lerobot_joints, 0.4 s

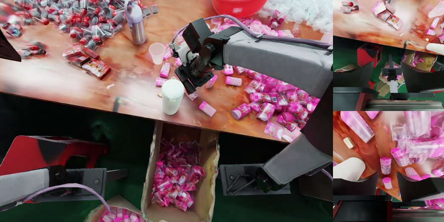R joints 30 111 80 -44 -2 -8, 333 -120 53, 21 17 -96, 62 -79 0, 58. L joints 10 85 110 -87 6 10, 276 356 310, 48 -2 -88, -3 -100 1, 87. Camera 52 1 558, 34 -2 -94, -3 -100 1
{"right_j1.pos": 30.2, "right_j2.pos": 110.6, "right_j3.pos": 80.3, "right_j4.pos": -43.9, "right_j5.pos": -2.2, "right_j6.pos": -7.7, "right_grip.pos": 67, "left_j1.pos": 10.3, "left_j2.pos": 85.2, "left_j3.pos": 109.9, "left_j4.pos": -86.8, "left_j5.pos": 6.2, "left_j6.pos": 10.4, "left_grip.pos": 100}

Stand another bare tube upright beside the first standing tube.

{"right_j1.pos": 30.7, "right_j2.pos": 116.2, "right_j3.pos": 87.1, "right_j4.pos": -51.2, "right_j5.pos": -0.8, "right_j6.pos": -6.4, "right_grip.pos": 60, "left_j1.pos": 10.3, "left_j2.pos": 85.2, "left_j3.pos": 109.9, "left_j4.pos": -86.8, "left_j5.pos": 6.2, "left_j6.pos": 10.4, "left_grip.pos": 100}
